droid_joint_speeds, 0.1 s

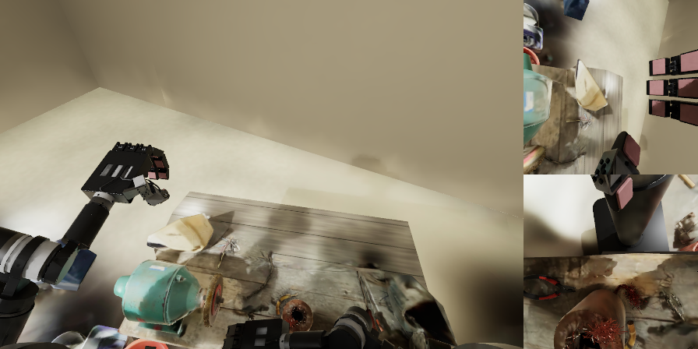R joints 114 -88 -145 -69 59 42 -52, 209 -26 80, -71 32 -62, 70 23 -68, 117, tips -37 84 168, 69 209 226, 67 234 199, 67 255 168. L joints 61 66 107 111 0 -39 151, 603 298 440, 43 -84 -33, -82 -51 25, 65, tips -26 -97 159, -18 -165 176, -26 -185 150, -24 -204 122. Torso joints 266. Base. Camera 109 1 985, 71 0 -71, 0 -100 0

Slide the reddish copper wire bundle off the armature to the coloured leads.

[0.04, 0.00, 0.00, 0.02, 0.04, 0.02, -0.01, 0.00, 0.000, 0.000, 0.000, 0.000, 0.000, 0.000, 0.000, 0.000, 0.000, 0.000, 0.000, 0.000, 0.00, 0.00, 0.00, 0.00, 0.00, 0.00, 0.00, 0.47, 0.000, 0.000, 0.000, 0.000, 0.000, 0.000, 0.000, 0.000, 0.000, 0.000, 0.000, 0.000, 0.000, 0.000, 0.000, 0.00]
